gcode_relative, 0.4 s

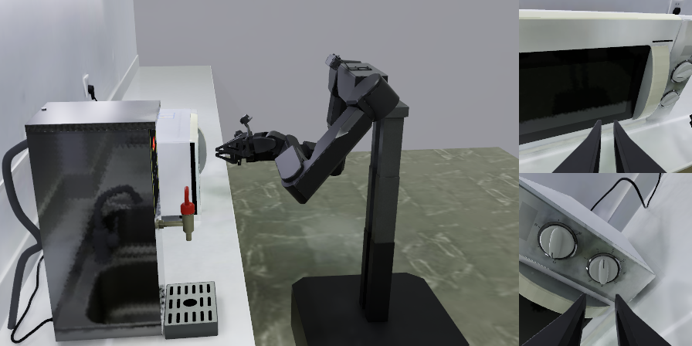R 614 -189 103, 100 2 0, 1 -53 -85, 29. L 587 7 187, 95 -26 -18, -27 -96 2, 12. Base. Camera 643 1984 808, -8 -94 -34, -100 9 0

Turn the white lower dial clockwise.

M2
